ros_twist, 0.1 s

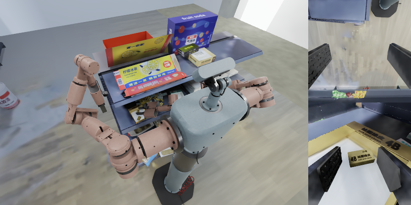R 493 155 17, 60 65 -47, 74 -67 1, 51. L 423 408 305, -2 -2 -100, -100 -6 2, 82. Camera -227 369 1003, 58 -29 -76, -45 -89 0

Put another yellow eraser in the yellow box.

right_twist: {linear: {x: 0.000, y: 0.000, z: 0.000}, angular: {x: 0.00, y: 0.00, z: 0.00}}
right_gripper: {position: 0.051}
left_twist: {linear: {x: 0.000, y: 0.000, z: 0.000}, angular: {x: 0.00, y: 0.00, z: 0.00}}
left_gripper: {position: 0.081}
